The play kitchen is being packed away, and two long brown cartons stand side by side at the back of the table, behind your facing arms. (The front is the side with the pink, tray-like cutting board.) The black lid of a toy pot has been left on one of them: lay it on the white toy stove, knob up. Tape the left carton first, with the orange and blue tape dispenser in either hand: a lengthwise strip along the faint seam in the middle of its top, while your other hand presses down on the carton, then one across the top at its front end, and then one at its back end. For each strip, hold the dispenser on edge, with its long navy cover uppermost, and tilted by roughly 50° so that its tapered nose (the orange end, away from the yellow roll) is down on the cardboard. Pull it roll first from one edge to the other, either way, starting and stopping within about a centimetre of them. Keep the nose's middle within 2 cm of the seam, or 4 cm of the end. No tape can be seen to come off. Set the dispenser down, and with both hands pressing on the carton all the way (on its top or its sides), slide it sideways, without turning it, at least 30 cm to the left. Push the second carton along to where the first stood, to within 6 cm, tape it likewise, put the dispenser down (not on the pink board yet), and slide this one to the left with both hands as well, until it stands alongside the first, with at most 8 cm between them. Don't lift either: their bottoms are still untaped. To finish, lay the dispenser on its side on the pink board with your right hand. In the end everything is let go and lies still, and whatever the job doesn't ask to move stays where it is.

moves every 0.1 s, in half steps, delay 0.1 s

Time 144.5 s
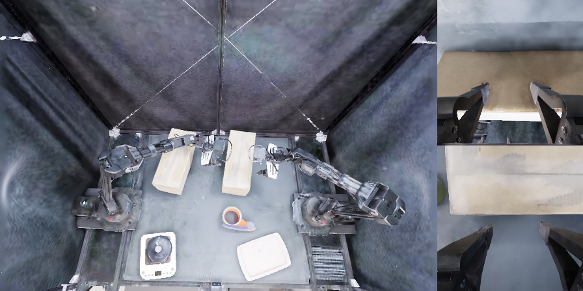C565 R550747341449585511515496599058 L507765354565575489518499598058

R516544546497504511500
R521554557498506513500
R515562540496508509500
R502566517496506505500
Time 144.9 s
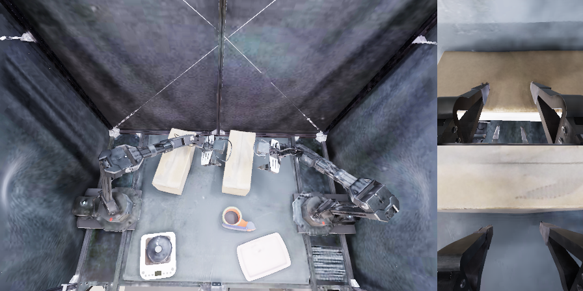C565 R553755349444582511515497599058 L507765354565575489518499598058

R493566499495504503500
R490558498
R492548498
R494530497
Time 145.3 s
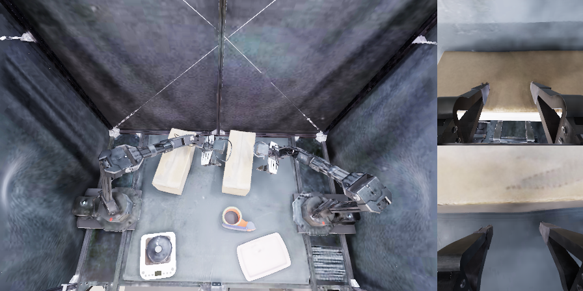C565 R553765349444582511516498599058 L507765354565575489518499598058

R488516495 L511500499
R484506495 L519500497
R480502497 L524500498
R481500499 L524502498
